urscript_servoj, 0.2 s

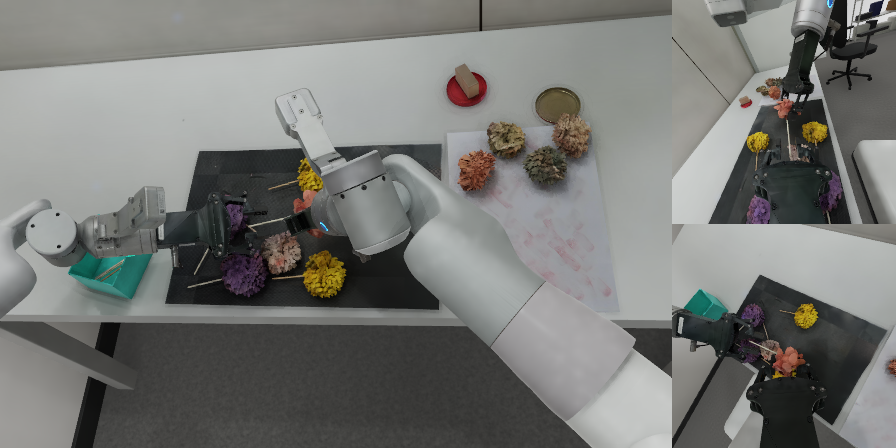R joints 62 29 -65 -86 104 55 -33, 530 15 116, 37 45 -81, 55 -81 -20, 33. L joints -70 43 99 -65 -59 -24 -43, 525 93 99, 27 -90 -34, -95 -19 -24, 27. Camera 155 -205 853, 43 22 -88, 10 -98 -19
servoj([1.0849, 0.5130, -1.1410, -1.5036, 1.8158, 0.9533, -0.5793]) # right
rq_move(134) # right
servoj([-1.2169, 0.7528, 1.7282, -1.1377, -1.0259, -0.4201, -0.7464]) # left
rq_move(158) # left

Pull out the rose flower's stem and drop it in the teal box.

rq_move(255) # right
rq_move(255) # left
